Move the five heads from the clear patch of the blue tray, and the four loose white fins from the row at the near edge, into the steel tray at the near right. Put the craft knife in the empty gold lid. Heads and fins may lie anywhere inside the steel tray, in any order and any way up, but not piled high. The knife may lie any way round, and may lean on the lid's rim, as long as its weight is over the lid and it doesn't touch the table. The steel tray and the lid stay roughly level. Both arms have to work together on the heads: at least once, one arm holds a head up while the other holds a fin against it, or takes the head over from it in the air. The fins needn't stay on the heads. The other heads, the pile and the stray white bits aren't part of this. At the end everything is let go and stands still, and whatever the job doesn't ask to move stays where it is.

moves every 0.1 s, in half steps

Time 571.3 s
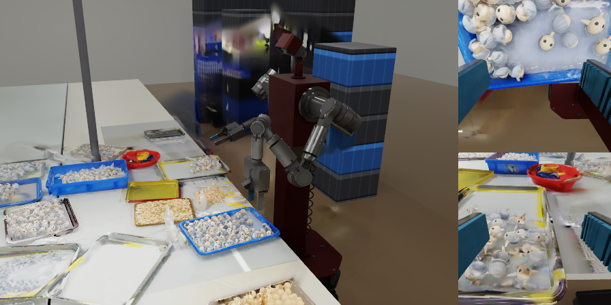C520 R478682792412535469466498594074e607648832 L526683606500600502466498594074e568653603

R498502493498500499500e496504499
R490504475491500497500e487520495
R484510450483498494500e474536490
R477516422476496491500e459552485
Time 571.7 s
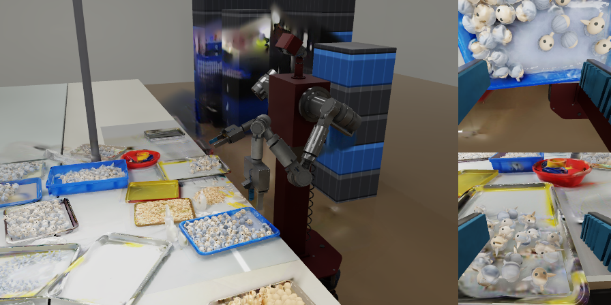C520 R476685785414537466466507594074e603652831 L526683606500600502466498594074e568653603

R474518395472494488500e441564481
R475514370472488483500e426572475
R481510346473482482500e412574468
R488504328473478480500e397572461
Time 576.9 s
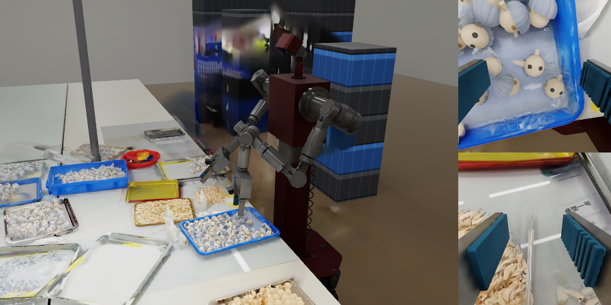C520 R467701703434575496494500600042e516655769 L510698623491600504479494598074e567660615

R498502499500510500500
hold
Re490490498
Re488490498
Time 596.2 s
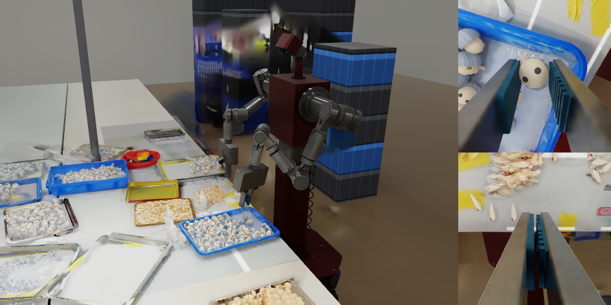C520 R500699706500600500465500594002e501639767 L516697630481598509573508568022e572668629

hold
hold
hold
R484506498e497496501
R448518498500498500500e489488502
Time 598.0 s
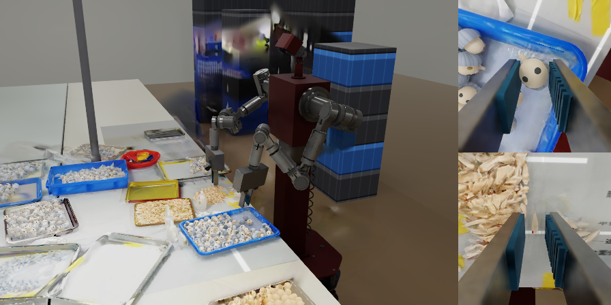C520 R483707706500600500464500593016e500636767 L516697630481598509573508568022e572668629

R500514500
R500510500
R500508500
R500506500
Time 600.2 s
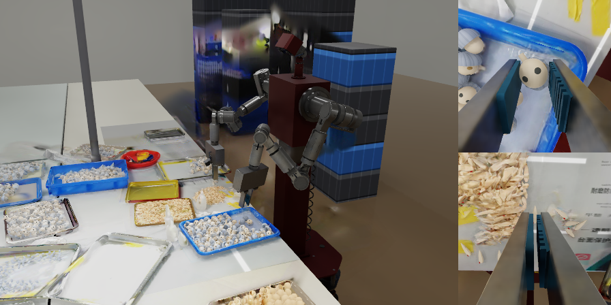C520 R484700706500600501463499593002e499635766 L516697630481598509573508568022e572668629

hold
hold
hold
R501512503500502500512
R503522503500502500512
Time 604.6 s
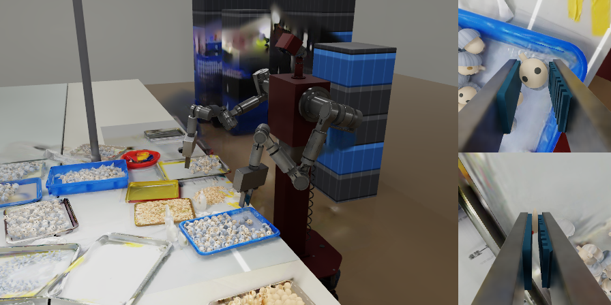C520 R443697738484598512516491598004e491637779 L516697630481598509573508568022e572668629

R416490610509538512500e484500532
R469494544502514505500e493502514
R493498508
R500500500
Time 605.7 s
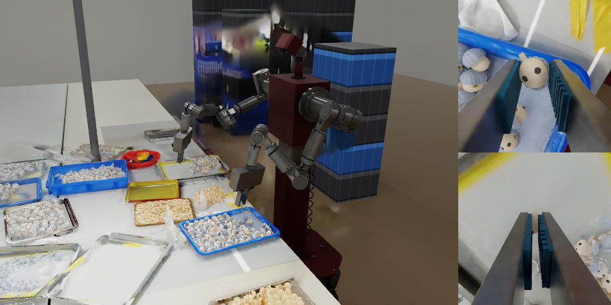C520 R436695748482597516527489596004e489637783 L510697634478597511574509567022e571668629

L435506562509504512490e485494512
L425506577510506514490e484492514
L417506593512506515490e481490517
L414504607515506516490e479490518
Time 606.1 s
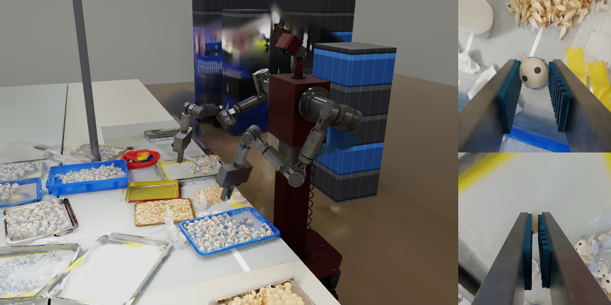C520 R436695748482597516527489596004e489637783 L494699652469593519575512565022e568666632

L417504619517506517490e478488520
L422502627517506517490e477488522
L426500633520506516490e477486523
L433500637520506516490e477484523
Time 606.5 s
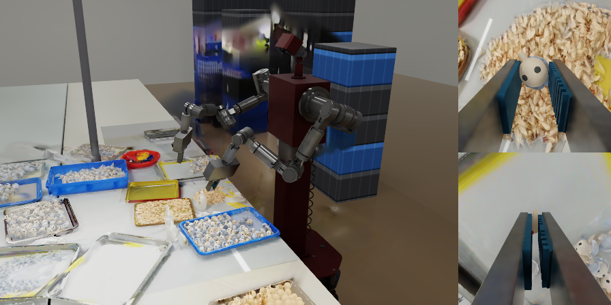C520 R436695748482597516527489596004e489637783 L477699679459585533576512564021e563663637

L441498638520504516490e477484523
L453496636521504514490e479484524
L461496631521506512490e479484524
L468494623521504512490e481484523
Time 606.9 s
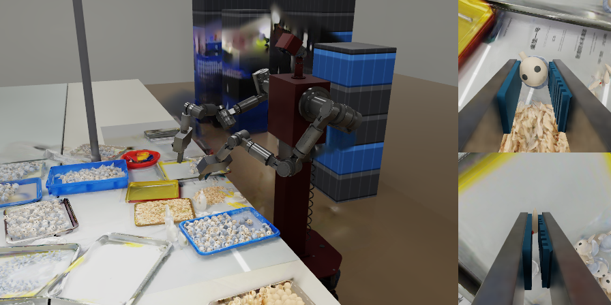C520 R436695748482597516527489596004e489637783 L467699707452574547577509563021e558660642

L475494610519504511490e484484522
L481494599517504511490e484484520
L486492586518502509490e487486519
L491492573516502508490e488488517
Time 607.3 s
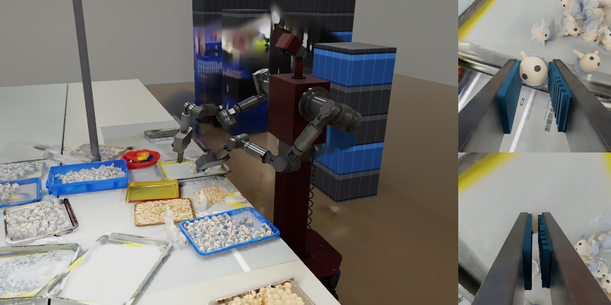C520 R436695748482597516527489596004e489637783 L463697727448564557578506563021e555657646

L493494559512502507504e488488515
L496494547509502505500e491490514
L497496533508502503500e494492511
L498496518e496496505
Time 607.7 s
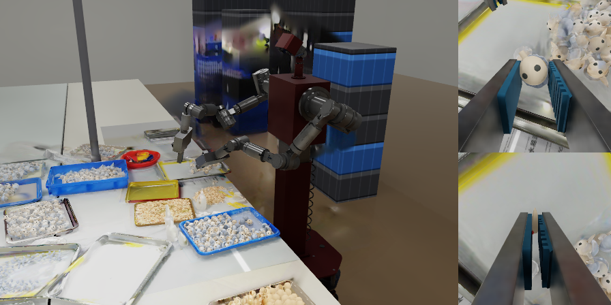C520 R436695748482597516527489596004e489637783 L463697736447558562578504562021e554655648

L500498506e497498501
hold
hold
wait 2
R500512500 L500508500
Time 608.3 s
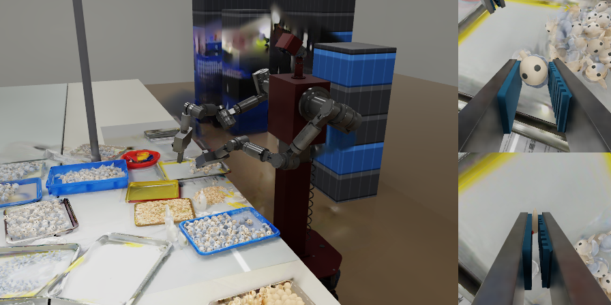C520 R436695748482597516527490596004e489637783 L463696736447558562578504562021e554655649

R500524500 L500514500
R500518500 L500510500
R500518500 L500510500e512510515
R500524500 L500514500e515512518
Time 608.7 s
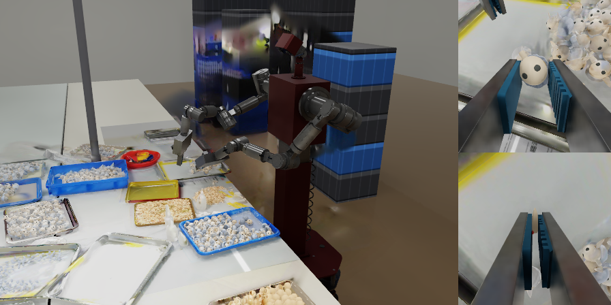C520 R435699748481597516527490596004e490638783 L462698736447558562578505562021e554655650

R500516500 L502512501
R500516500 L499510502
R500524500 L499514502
R500518500 L500510500
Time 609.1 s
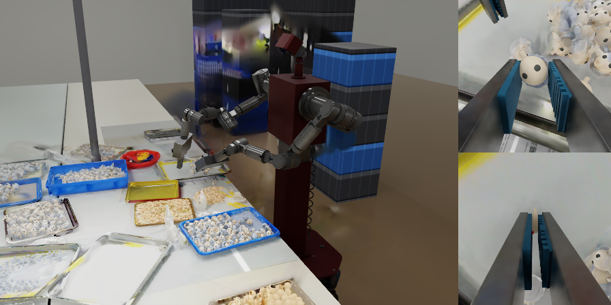C520 R435703748482597516528490596004e491640783 L462701736447558562578505562021e555656651

R500514500 L500510500
R500516500 L500516500
R502514501 L502514501
R500512500 L502512501
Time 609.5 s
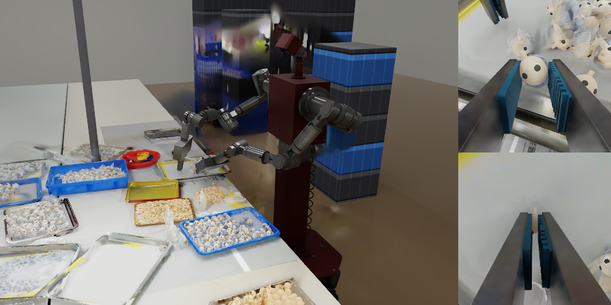C520 R435706748482597516528490595004e492641783 L462703736447558562578505562021e556656652

R500506500500500500513 L500506500499500502514
R500500500500500500513 L500500500499500502512
R500486500500500500505 L500486500
R500476500 L500476500
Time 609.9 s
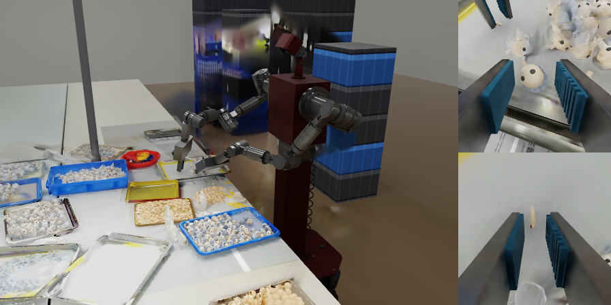C520 R436706748482597516528489596017e492641783 L463703737447558562578505562033e556657652

R500482500 L500484500
R500482500 L501484498
R500476500 L501476498
R500480500 L500482500
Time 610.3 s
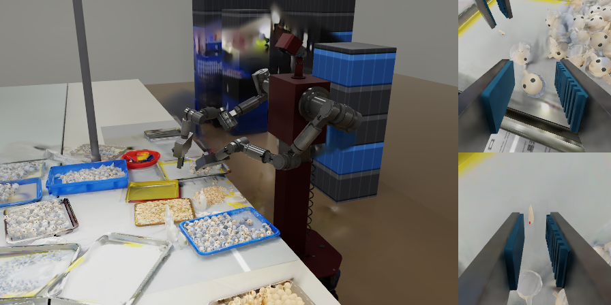C520 R436702748482597516527489596017e491640783 L463699737447558562578505562033e556657651

R500480500 L500482500
R500476500 L500476500
R498482499 L500480500
R500492500 L500492500
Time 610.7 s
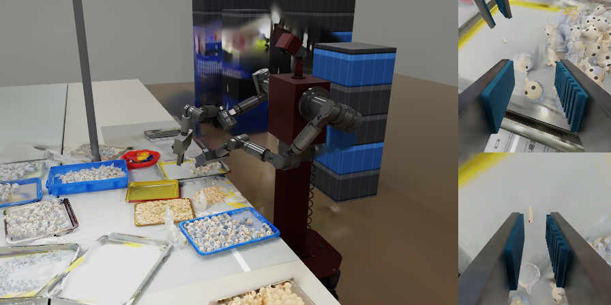C520 R436698748482597516527489596017e490638783 L463695737447558562578505562033e555656651

hold
hold
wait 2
L498502493501500498500e499500497
L496500475499496496500e501502492
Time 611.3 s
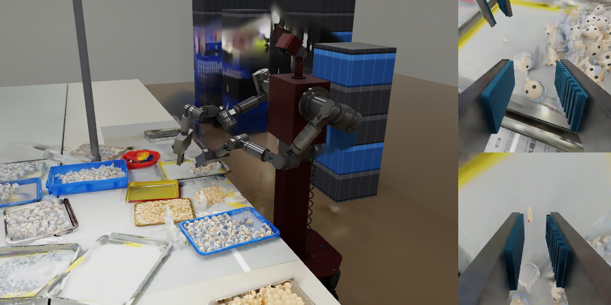C520 R436697748482597516527489596017e490638783 L463695736447558562578504562033e555656651

L495500449497494490500e502504484
L497498427494492487500e504506476
L498494406495488485500e505508470
L502492390493488485500e508510465
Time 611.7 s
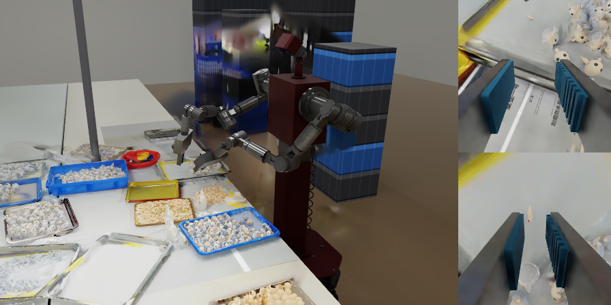C520 R436697748482597516527489596017e490638783 L462694722449564557574500567033e556657646

L508488377492488482500e507508462
L517484370492488482500e508508460
L522482368493488485500e511508459
L528480370492488487500e512508462
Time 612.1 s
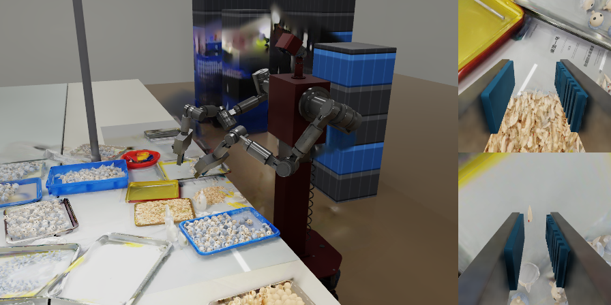C520 R436697748482597516527489596017e490638783 L466691692453575547567495574033e558659637

L533478378491490488500e510506465
L535478391493490489500e509504469
L533482410495492492500e508502473
L526486433494494494500e505500481
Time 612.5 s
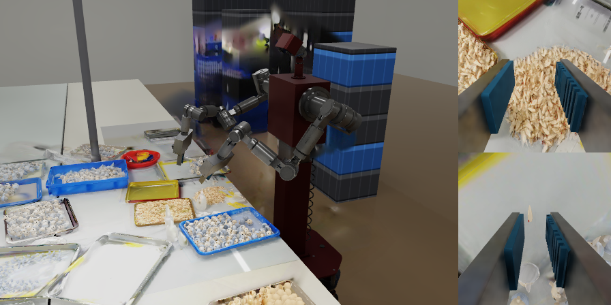C520 R436697748482597516527489596017e490638783 L473686670456580541561494579033e560660631

L518492462497498497500e502500488
L507498486e501500496
hold
hold
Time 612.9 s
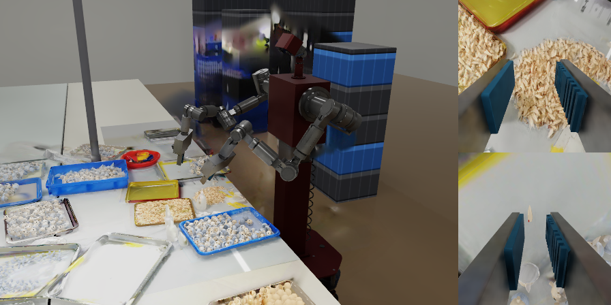C520 R436697748482597516527489596017e490638783 L474685667456581540561494579033e560660630

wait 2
L504500489499498497500e501500498
L519502460498496495500e507504492
L539504421494494494500e517510483
L562506386491490490500e527514473
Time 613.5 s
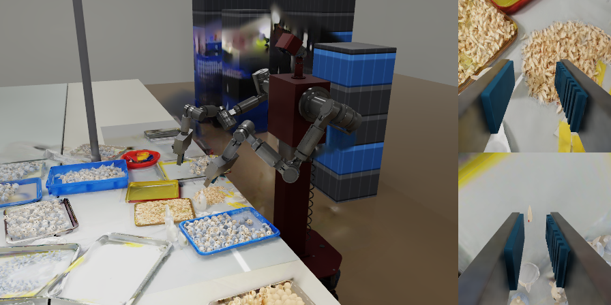C520 R436697748482597516527489596017e490638783 L478685658458583537559494580033e561660628

L583508366488488487500e531516469
L601506356486486484500e536514466
L616502357486486484500e538514465
L625500367486486484500e538512465
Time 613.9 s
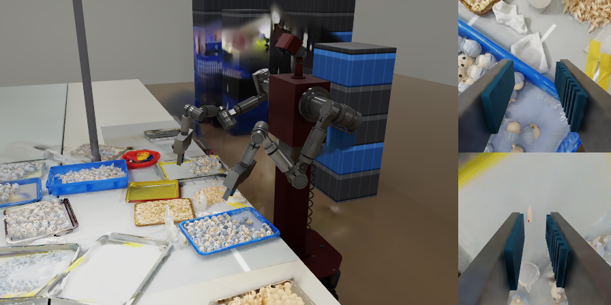C520 R436697748482597516527489596017e490638783 L499686629464590525551497586033e569663621

L623500383486488484500e536510471
L612498407488490487500e532508476
L588496434491490490500e526506482
L554498462494494494500e515502488
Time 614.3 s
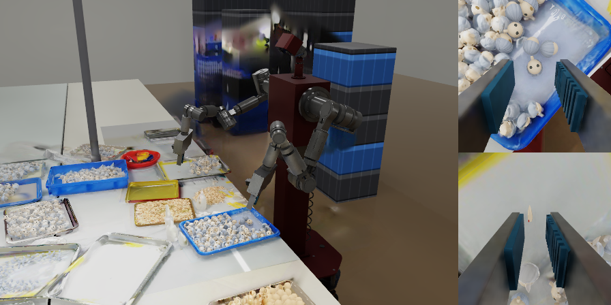C520 R436697748482597516527489596017e490638783 L523686608472595514543500590033e575665616

L520500486e506500496
L503500497
hold
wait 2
R512502479498494499500e503498492
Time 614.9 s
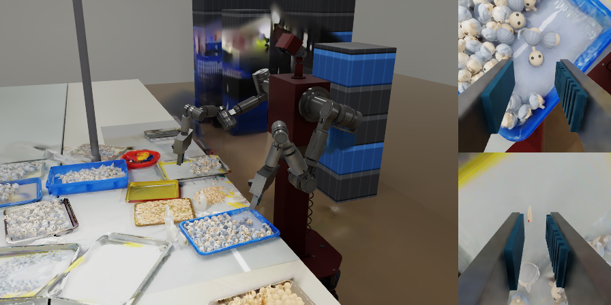C520 R436697748482597516527489596017e490638782 L524686607472595513543500590033e576665615

R547504428495482496500e511498476
R598508372490466492500e521498459
R653512336488452487500e530498447
R697516337489446483500e536496441
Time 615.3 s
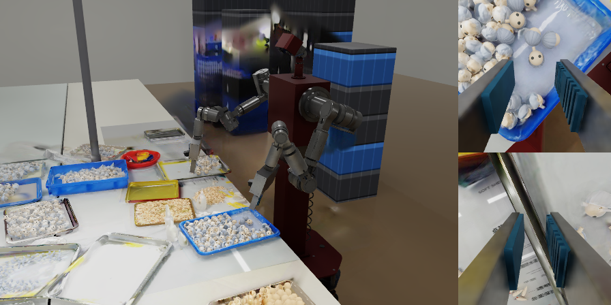C520 R460699720486599504500496600017e494637775 L524686607472595513543500590033e576665615

R722518363494446481500e541496440
R720518403499450478500e541496445
R684516443500458481500e535496457
R615510476502474490500e521498478
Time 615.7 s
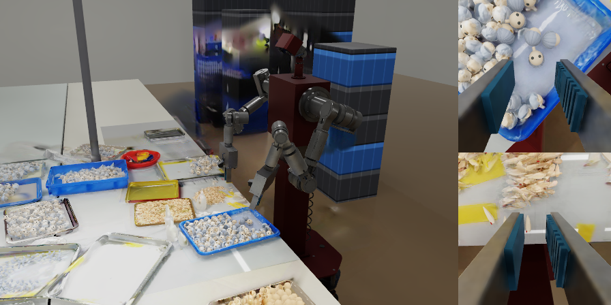C520 R499702702498600499468500595017e502637765 L524686607472595513543500590033e576665615

R545504493501490496500e508498490
R507500498
hold
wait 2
R498506499 L499512502500502500500
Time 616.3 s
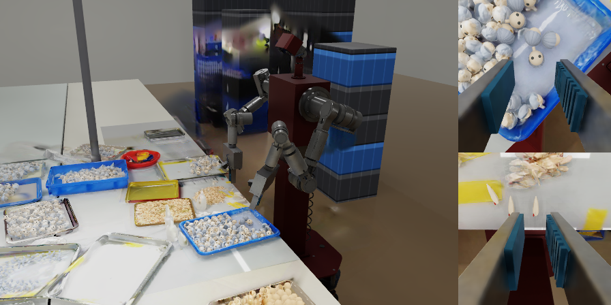C520 R504702701500600500465500594017e503636764 L524686607472595513543500590033e576666615

R496510499 L499524502497506501500
R496508499 L499520502
R496508499 L497522501498504499500
R494510498 L496526501497506501500
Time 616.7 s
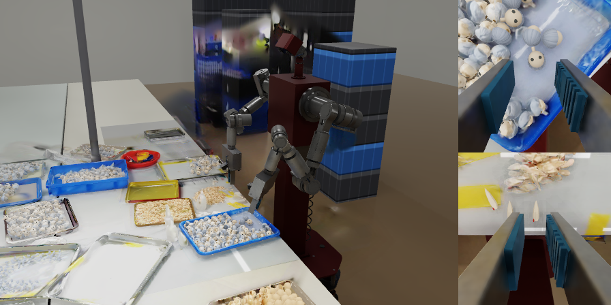C520 R503704701500600500465500594017e503637764 L524691607472595513546502589033e580668616

R494508498e511512498 L499522502499506502500
R496508499e511512498 L499522502500506500500
R497512497 L497526501498506499500
R496510499 L497520501
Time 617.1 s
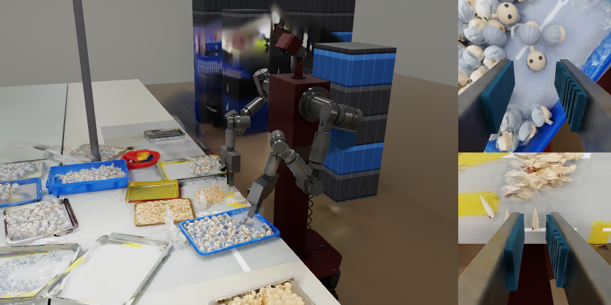C520 R502706701500600500465500594017e504639764 L523696608472595513550503587033e584670616

R498510499 L499522502499504502500
R498514499 L497526501497508501500
R500512500 L499522502
R500508500 L497520503
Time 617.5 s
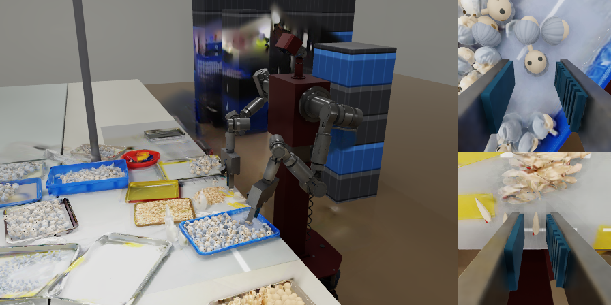C520 R502709700500600500465500594017e505639764 L523700608472595513553505585033e586671617

R500506500 L492524504
R500506500 L494522504e501508520
R500506500 L495518502e499506521
R500504500 L495516502
